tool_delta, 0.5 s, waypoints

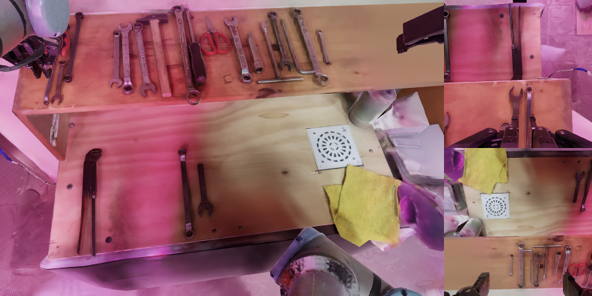R 327 319 353, -8 87 48, -99 -3 -12, 88. L -355 553 465, 0 100 0, -100 0 -8, 15. Camera 902, 6 88 46, 100 -7 0

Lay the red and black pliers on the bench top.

L480513522500500500501
